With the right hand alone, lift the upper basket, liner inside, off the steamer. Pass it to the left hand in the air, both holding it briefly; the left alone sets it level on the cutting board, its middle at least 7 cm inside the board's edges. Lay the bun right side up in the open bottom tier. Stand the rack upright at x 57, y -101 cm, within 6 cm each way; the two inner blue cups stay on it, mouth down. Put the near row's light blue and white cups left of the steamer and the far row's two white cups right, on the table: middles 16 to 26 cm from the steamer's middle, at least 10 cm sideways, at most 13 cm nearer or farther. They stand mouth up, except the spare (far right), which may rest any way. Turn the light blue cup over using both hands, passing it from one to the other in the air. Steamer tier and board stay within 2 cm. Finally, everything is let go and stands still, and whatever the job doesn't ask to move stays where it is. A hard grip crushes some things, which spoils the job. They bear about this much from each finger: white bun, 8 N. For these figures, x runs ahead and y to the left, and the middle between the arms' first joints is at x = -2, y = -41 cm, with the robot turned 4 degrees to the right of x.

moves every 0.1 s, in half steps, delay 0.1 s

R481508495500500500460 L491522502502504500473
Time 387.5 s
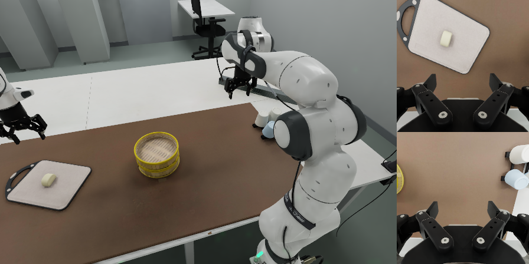C542 R544643465499600500595501530088e570587350 L334651398504600493596498526086e373588290

R461518490500500500460 L483542504502510500473
R421538478500500500460 L461588507504520501474
R386554471500500500473 L444628510506528501490
R359568462500500500488 L430658509507534504500
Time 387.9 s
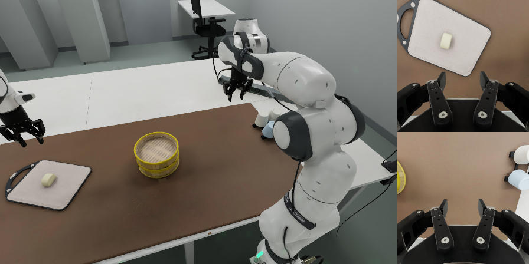C542 R533648462500600499595501532047e569587349 L330662399503600495598498518059e372589292

R348574457 L426672508507538504500
R348576457502500500500 L428670506507538504500
R351576460 L434664506507536504500
R355574463 L451646504507530504500
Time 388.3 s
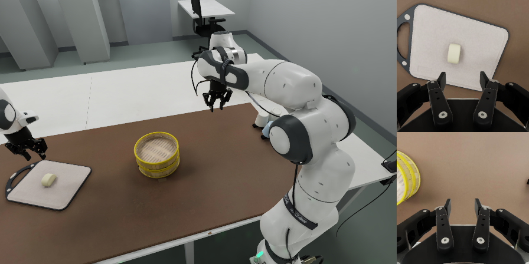C542 R509659455499600499594501533046e564588350 L319688401502600498600498501059e369590297

R355574463502500500500 L470630503505524503500
R354572465 L485598500503516503500
R354574467 L494570500504512501500
R357574470503500497500 L496538499504508501500
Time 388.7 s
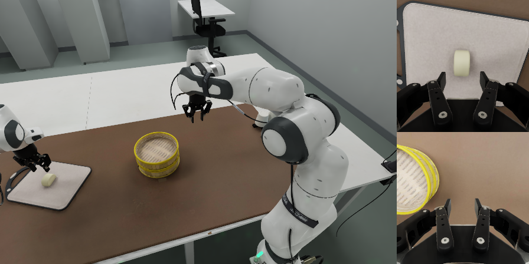C542 R487670447499600499594502534046e559590354 L317703401501600498600499494059e366592301

R360574475 L496516501504506501500
R390578486 L498504500504506501500
R420584498502500499500 L498500501504506501500
R458572510
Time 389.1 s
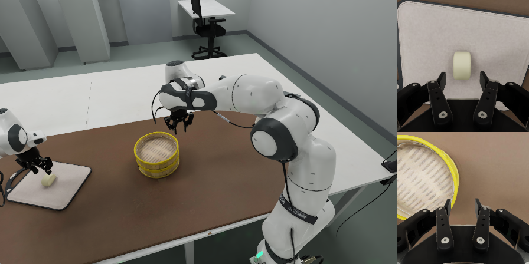C542 R470683442500600499594501535046e553594359 L317704401500600499600500493059e366593302

R481558516
R494532515
R498512510
R500500508 L499498496
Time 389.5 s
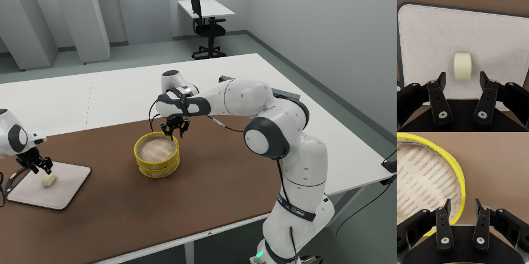C542 R469689443500600498594501535046e550596361 L317705401500600500600500491059e366593302

R500496506 L501496496
R501498504 L501496496
L503496497
L502496499
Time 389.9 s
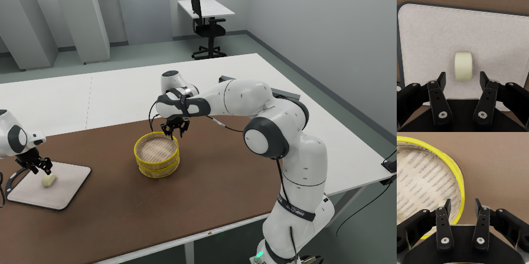C542 R469689444500600500594500534046e550596362 L316705401500600500600500491059e366593302

L502498499
hold
hold
hold
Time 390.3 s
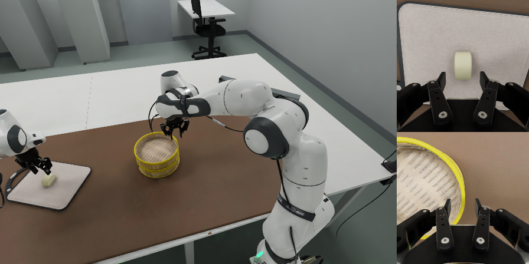C542 R469689444500600500594500534046e550596362 L317704401500600500600500491059e366592301

hold
hold
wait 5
R502514500 L500516502
R500530500 L500532502
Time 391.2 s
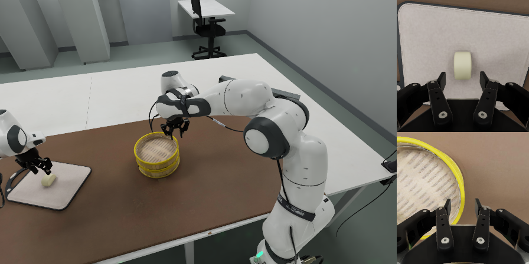C542 R469690444500600500594500534046e551596362 L317705401500600500600500491059e366593302

R500546500 L500552502
R500556500 L499570504498498500500
R500552502 L499572506
R497544505 L498568510
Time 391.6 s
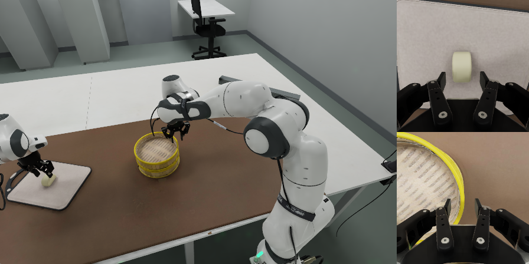C542 R470696443500600500594500535046e551596362 L317713400500600500600500491059e365594303

R496530509 L498552510
R493520511 L498540510
R493514511 L498524510
R491512510 L498516508
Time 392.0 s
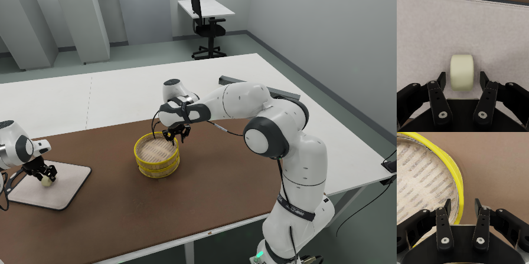C542 R470697443500600500594500535046e550596362 L317717400500600500600500491059e364595306

R491512510498500500460 L498510508
R491512510498500500460 L498510508
R491510510498500500460 L498510508500498500469
R491504510500500500469 L498512508500498500469
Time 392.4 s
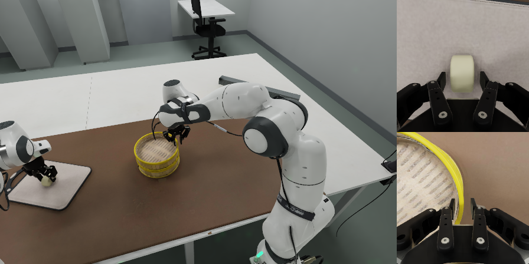C542 R470699443500600500594500535016e550597363 L317718400500600500600500491057e364595306

R494500507500500500484 L498510508500498500471
R497498503500500500490 L499510506500498500487
R500474498500500500490 L499506506
R500450498500500500490 L499502506
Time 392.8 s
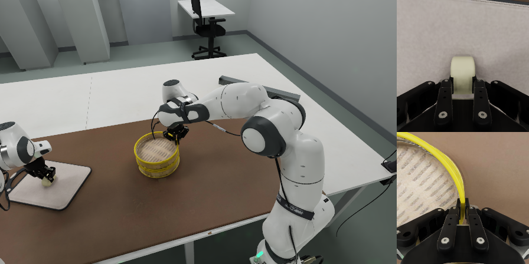C542 R469699444500600500594500534010e550597364 L317719400500600500600500492028e364595307

R520422503 L499480504
R539398508 L499460504
R591412523 L501428504
R636434533 L502398499
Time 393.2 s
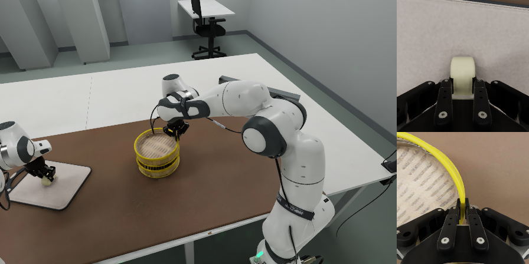C542 R474689449501600501594499533010e552596363 L316716402500600501600500492028e364595306

R669458541 L504382493
R685478537495496503490 L505378487
R683486528495496503490 L506398483
R672486521494496507490 L506422483
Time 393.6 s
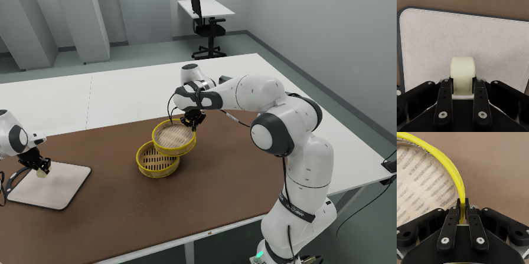C542 R502687461504600501594496533010e559593361 L316701403500600501600500491028e366593302

R645486512496496509490 L504452483
R624484507498496510490 L502474484
R587484498498496510490 L502484486
R558484490499496512490 L502486486
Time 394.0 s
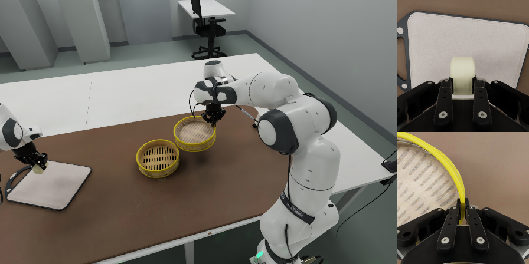C542 R521687467505600500594495533010e563592361 L316698403501600502600500491028e367592300

R527484482499496512490 L502486486
R506484475499496512490 L502486486
R497484472499496512490 L501486488
R493484471499496512490 L499488489
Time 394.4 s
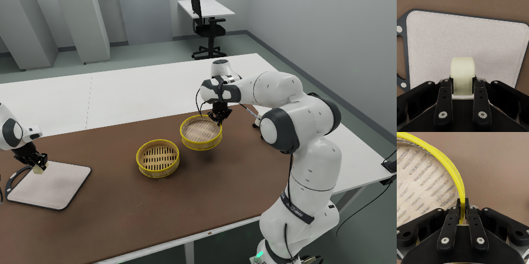C542 R525687468505600500594495533010e564592360 L317697402501600501600499492028e367592300

R493484471499496512490 L498492491
R493484471499498512490 L498496493
R498484475500498508490 L497500495
R501488480500500506490 L497504497
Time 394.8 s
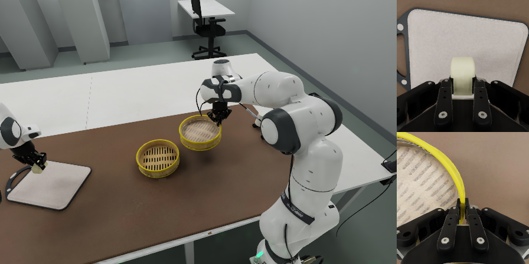C542 R524686465501600500594499534010e565591358 L317696401501600500600499493028e367591299

R503492488 L499504498
R501500496 L500504498
R500504502 L500504498
R499506506 L502504499
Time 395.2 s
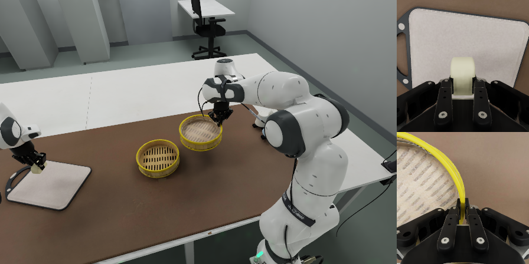C542 R524685464500600500594500534010e566589356 L316696401500600500600500492028e367591299

R496504507 L502504499
R496504507
R496502507
R496502507
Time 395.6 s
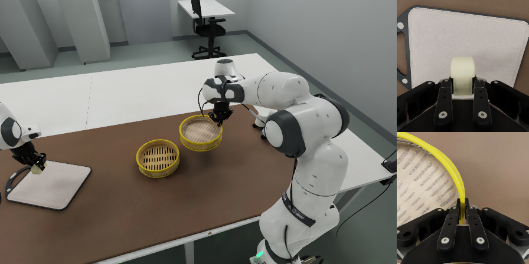C542 R524685463500600500594500534010e566590356 L316696401500600500600500492028e367591299

R496502507
R496502507
R496502507
R496500507
R497498505
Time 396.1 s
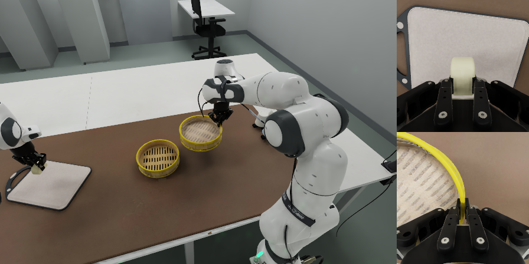C542 R524685464500600500594500534010e566590356 L317696401500600500600500492028e367591299

hold
hold
hold
R501500494
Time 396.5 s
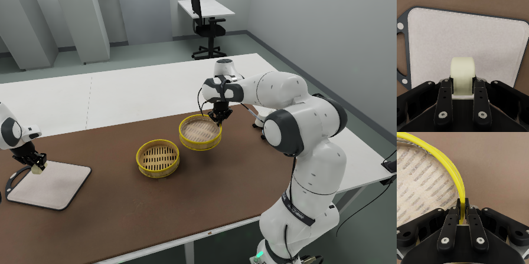C542 R524685465500600500594500534010e565590357 L317696401500600500600500492028e367591299

R501500494
R501500494
R501500494
R501500494
R501500496
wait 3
L521500505
L543500511500496500500
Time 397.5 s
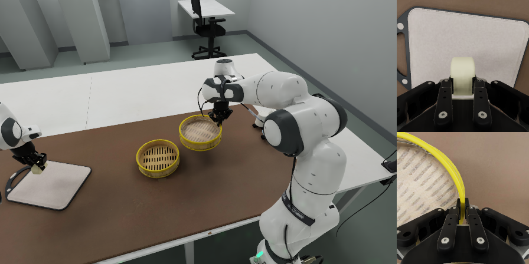C542 R524685465500600499594500534010e565590357 L318696401500600500600500493028e368591299

L587498524500494500500
L624498532500490500500
L651498539500488500500
L663498540500488500500
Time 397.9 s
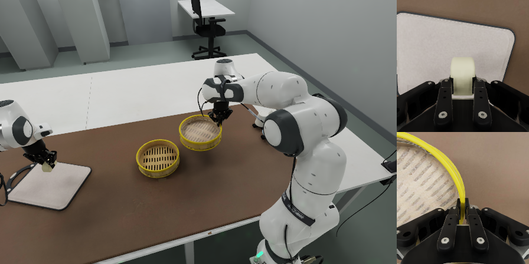C542 R524685465500600499594500534010e565590357 L333696406500600500600500497028e370591299

L663498540500488500500
L659498541500486500500
L657498540500486500500
L654498544500486500500
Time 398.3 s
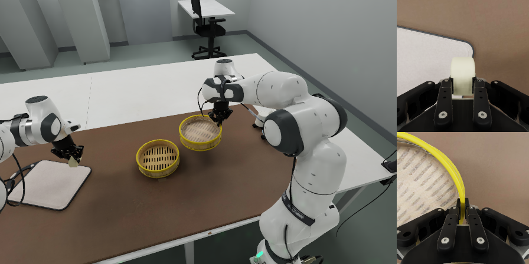C542 R524685465500600499594500534010e565590357 L359696412500600500600500505028e375590299

L655498548500486500500
L653498554500486500500
L656500560498486500500
L656506567496486499500
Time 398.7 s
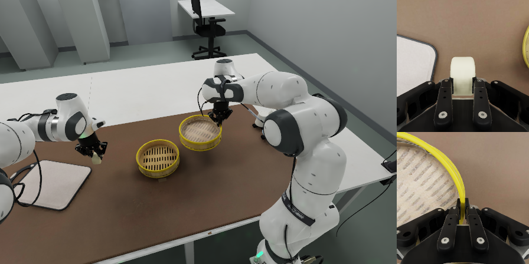C542 R524685465500600499594500534010e565590357 L388694417500600502599500513028e380591302

L658510569496486499500
L660512570494486499500
L660512570494486499500
L662510570492486498500
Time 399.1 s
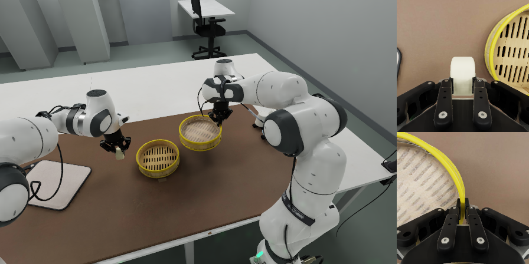C542 R524685465500600499594500534010e565590357 L410694422500600503598500519028e385595308

L662508570492484498500
L662508570494484499500
L642532567494486499500
L623556560494488499500
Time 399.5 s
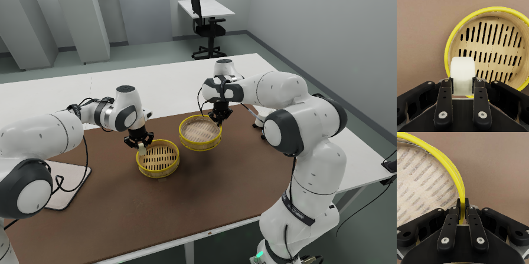C542 R524685465500600499594500534010e565590357 L437695430500600503596499527028e392602319

L576588548492490500500
L538610537492492500500
L511604532494494499500
L499590529496496499500
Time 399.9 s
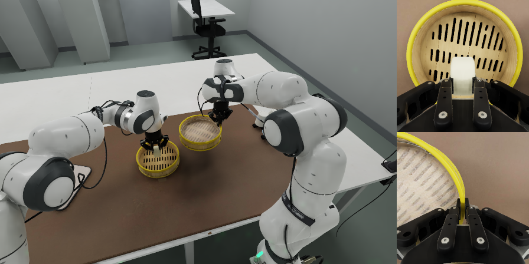C542 R524685465500600500594500534010e565590357 L445707432499600500595500530028e396609326

L496566524
L495548519
L496530517
L496518516
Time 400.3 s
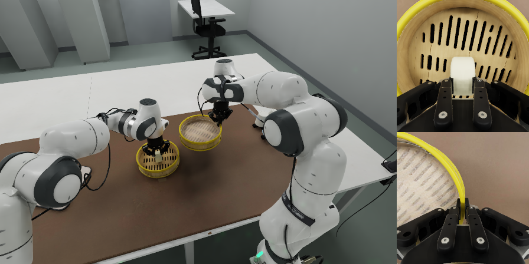C542 R524685464500600500594500534010e566590357 L445715433500600500595500531028e397612329

L496512516
L496512516
L496510516500498500526
L496510516500498500526
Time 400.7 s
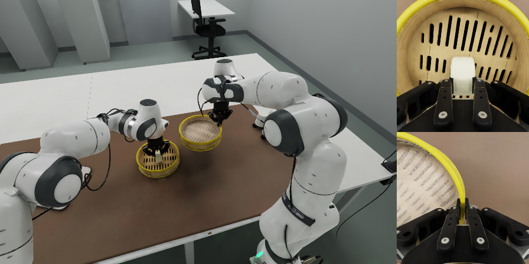C542 R524685464500600500594500534010e566590357 L445715433499600500595501531036e397613329

L497492514500498500524
L499474512500498498511
L502434509
L500400502
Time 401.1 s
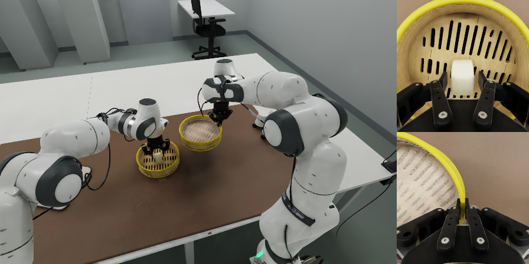C542 R524685464500600500594500534010e566590357 L444713436500600501595500531054e397612329

L476376488
L455362474
R481500493 L412376455494500499491
R460500486 L375396441493500496491
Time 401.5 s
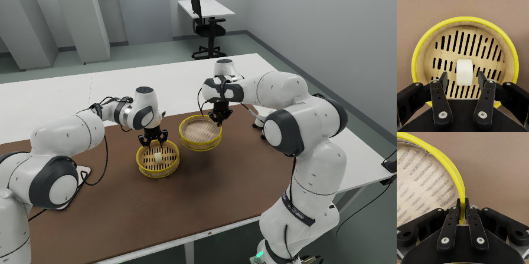C542 R523685464500600499594500534010e565590356 L437694436498600503594501534049e393607324

R416500472 L351416429493502496492
R382500462 L342430416493504494500
R355500455 L342432408493504494500
R345500454 L347432403494504492500
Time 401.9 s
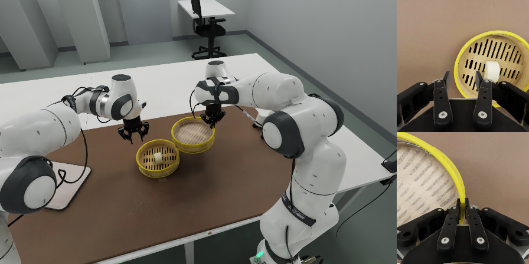C542 R506685456499600499594501534010e562590355 L413682431497600502594502535045e387598314

R341500461 L355432403494504492500
R341502470 L361434407494504492500
R341506476 L382444414494504492500
R340510480 L402454423496506491500
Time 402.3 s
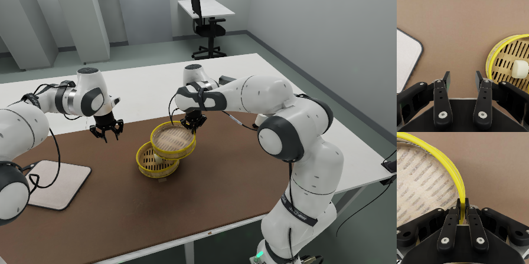C542 R482684445499600500594501534010e556592356 L389671423496600501593503537045e382592303

R337512483 L443486440496506491500
R333514482 L475512452496506491500
R333512484 L509534465496506491500
R335512485 L529544476496506491500
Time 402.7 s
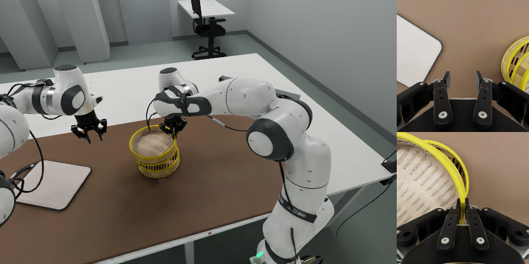C542 R458684437499600500594501534010e547597360 L382671419496600501593504537045e380590299

R352512491 L529534483498506491500
R369514497 L529520485498506491500
R399514507 L524510488498506491500
R422514513 L521506489498504491500
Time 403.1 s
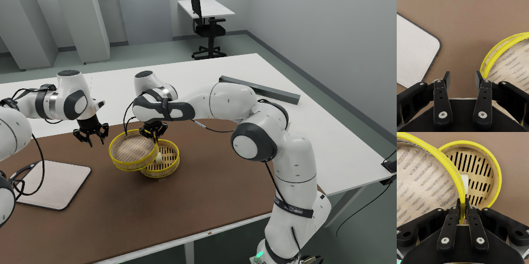C542 R440684432499600499594501534010e539603364 L383674418496600500593504536045e380590299

R451512521 L519506488498504491500
R471510526 L519506488498504491500
R485510527 L515506489500504492500
R490510524 L509504490500504494500
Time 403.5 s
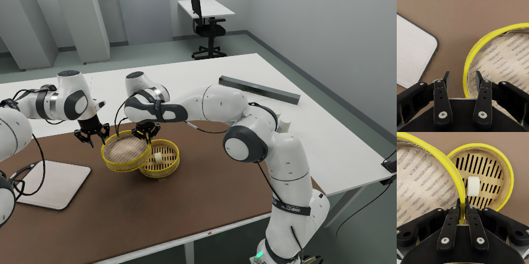C542 R436684432499600499594501534010e535606366 L386675417499600499593501536045e381590299

R490510522 L504500493
R491512520 L498498493
R489512518 L497494495
R490508514 L495494495
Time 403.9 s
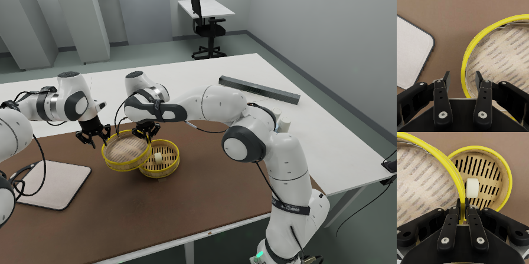C542 R436685434500600500594500534010e534608367 L386675417500600499594500535045e380590298

R492504506 L497496497
R496498501
R499494498
R503494497
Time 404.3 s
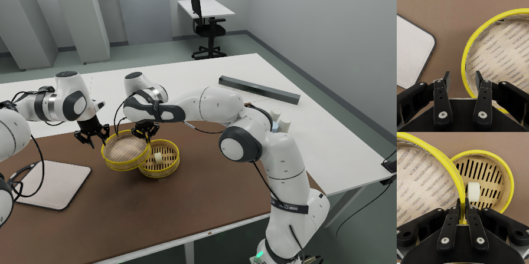C542 R435686435500600499594500534010e533609369 L386675416500600500594500535045e380590297

R505496497
R505498497
R505498497
R505498497
R505498497
R505498497
R505498497
R505498497 L500520502
R505498497 L500538502
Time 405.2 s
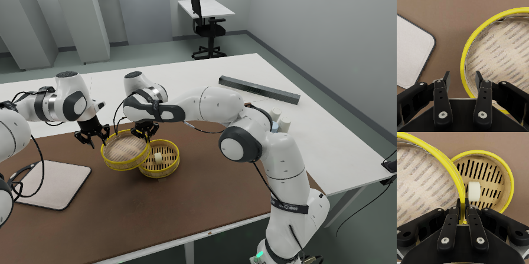C542 R435686435500600499594500534010e533609369 L386675416500600500594500535045e380590297

R505500497 L498556501
R504502499 L497568503
R504502499 L499562506
L499550506
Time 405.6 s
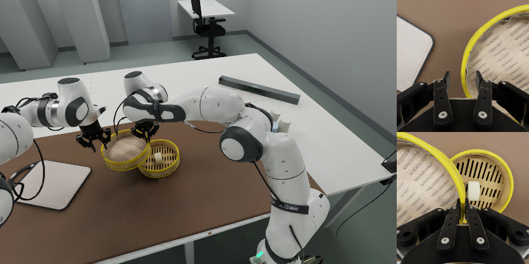C542 R435685434500600499594500534010e533609368 L386684416501600500594499535045e380590298

L500530506
L500516506
R499500504 L500506506
R499500504 L499504506
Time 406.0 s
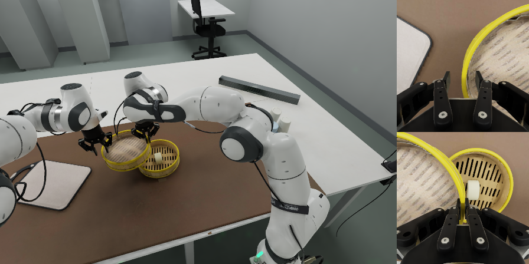C542 R435685434501600499594500534010e534609368 L386686416501600500594499535045e380590299

R499500504 L499504504500500502460
L499506504500500502460
L499506504500500502460
L499506504500500502472
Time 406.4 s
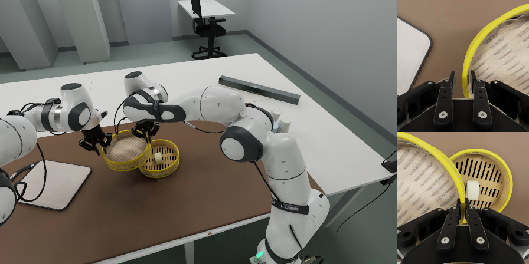C542 R435685434500600500594500534010e534609368 L386686416501600500594499535012e380590299

L497506503500500502487
L495506503500500502489
L495506503500500502489
L495506503500500502490
L495504503
L495504503
L495502503
L495502503
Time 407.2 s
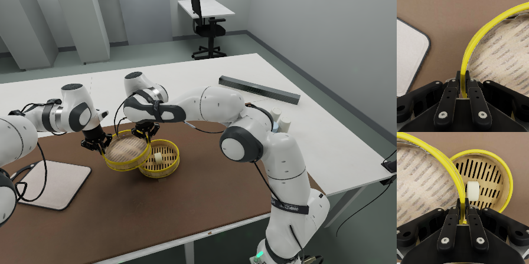C542 R435686435500600500594500534010e534609368 L386687416501600500594499535010e380591300

R498498500500500500536 L495502503
R498496500500500500536 L495502503
R498478500500500500536 L495502503
R498464500500500500526
